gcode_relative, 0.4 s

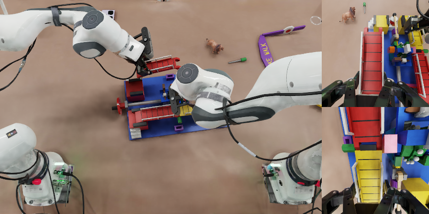R 256 -139 98, 4 -23 -97, 99 14 1, 64. L 409 77 184, 6 -43 -90, -99 -15 0, 52. Camera -94 15 1027, 35 1 -94, 1 -100 -1

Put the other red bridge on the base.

T1 G91 G1 X3.4 Y5.1 Z35.5 A0.0 B0.0 C0.0 S64.1
T2 G91 G1 X0.0 Y0.0 Z0.0 A0.0 B0.0 C0.0 S11.9
